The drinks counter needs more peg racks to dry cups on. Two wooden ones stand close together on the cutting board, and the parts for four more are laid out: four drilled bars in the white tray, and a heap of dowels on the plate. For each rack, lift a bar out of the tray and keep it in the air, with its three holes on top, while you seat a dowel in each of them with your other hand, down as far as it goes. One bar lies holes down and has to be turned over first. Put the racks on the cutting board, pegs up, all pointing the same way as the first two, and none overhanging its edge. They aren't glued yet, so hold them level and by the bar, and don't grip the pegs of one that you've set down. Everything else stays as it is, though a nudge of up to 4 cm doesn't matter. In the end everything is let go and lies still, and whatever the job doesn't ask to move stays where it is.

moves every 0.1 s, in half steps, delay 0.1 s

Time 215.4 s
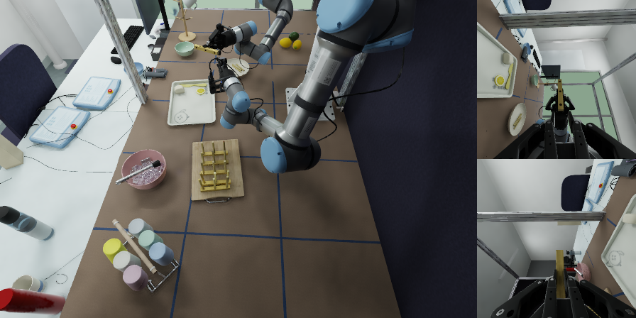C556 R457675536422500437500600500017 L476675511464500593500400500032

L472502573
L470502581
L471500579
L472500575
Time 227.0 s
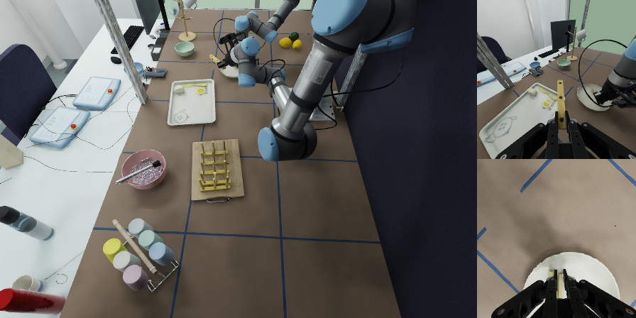C556 R505750595500600500425500434016 L479695531455567560580500560018

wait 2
R501506498
R501510498
R497510503
R491510508
R487508515
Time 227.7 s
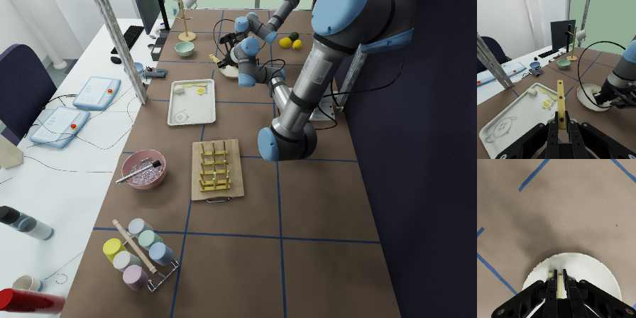C556 R505752595500600500425500434016 L479694531455566560580500560018

R484504518
R481502522
R480502525
R483502524
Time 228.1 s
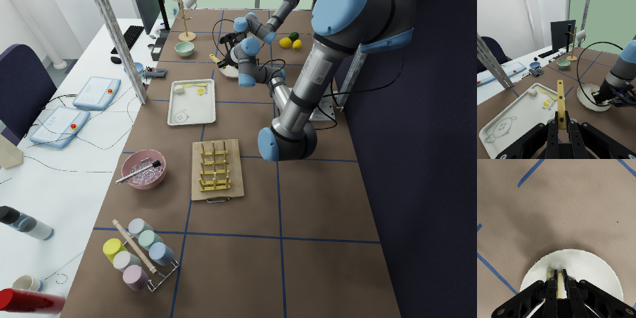C556 R504752596500600500425500434016 L479694531455566560580500560018

R483500524
R486502519
R492502514
R495502511
